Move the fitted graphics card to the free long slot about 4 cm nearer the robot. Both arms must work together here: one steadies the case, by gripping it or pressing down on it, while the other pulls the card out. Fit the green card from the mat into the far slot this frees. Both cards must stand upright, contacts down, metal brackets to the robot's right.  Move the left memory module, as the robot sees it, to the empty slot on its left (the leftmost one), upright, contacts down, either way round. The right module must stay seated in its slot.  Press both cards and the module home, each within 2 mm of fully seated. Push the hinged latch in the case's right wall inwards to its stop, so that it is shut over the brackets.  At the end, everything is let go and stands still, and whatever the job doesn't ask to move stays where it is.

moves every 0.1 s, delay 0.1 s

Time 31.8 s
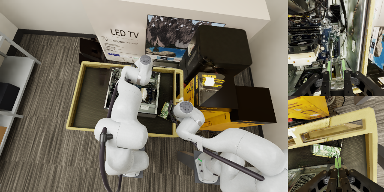C572 R561760297501600503479503402000e631636221 L504755373498599511509489599027e480645258

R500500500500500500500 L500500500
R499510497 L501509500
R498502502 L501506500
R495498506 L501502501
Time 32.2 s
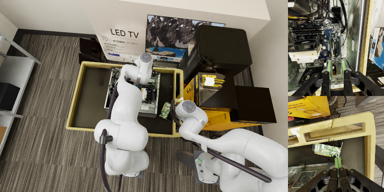C572 R563758296501600503481503402000e636636220 L504753372497599510509490599027e480644257

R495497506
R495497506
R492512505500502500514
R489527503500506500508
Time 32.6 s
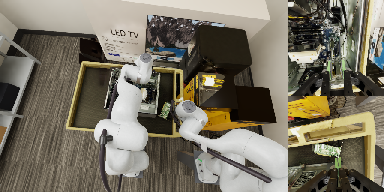C572 R562758296501600503481503402000e635636220 L504753373497599511509490599027e480644257

R490530502499506500507 L501502499
R489542499498509499505 L500502497
R488547497498510499509 L500502497
R488540497498509499508 L500500497
